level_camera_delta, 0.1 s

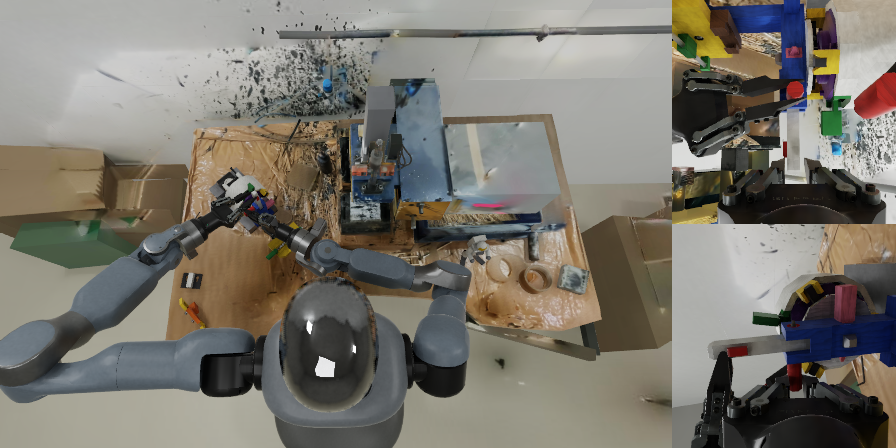R -288 1080 452, -85 12 51, 5 99 -15, 15. L -261 1012 478, 69 26 67, -70 -1 72, 21. Camera 1283, -1 93 36, 100 1 0

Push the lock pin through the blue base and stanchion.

R505501508500501500485 L500500500500500500508
